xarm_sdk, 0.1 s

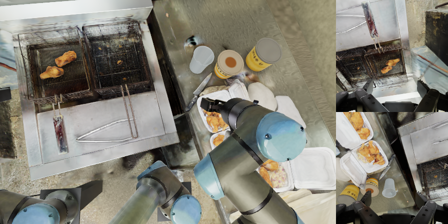R 348 -327 402, 47 -9 -88, 16 99 -2, 88. L 371 313 408, 46 3 -89, 0 100 3, 87. Camera 174 -62 965, 24 -17 -96, -4 -99 16
right.set_servo_cartesian([348.4, -327.1, 402.2, -178.8, 28.6, 171.6])
right.set_gripper_position(850)
left.set_servo_cartesian([371.1, 312.8, 408.2, 178.1, 27.2, 179.3])
left.set_gripper_position(845)

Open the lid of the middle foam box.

right.set_servo_cartesian([302.0, -367.3, 352.7, -179.4, 28.0, 156.0])
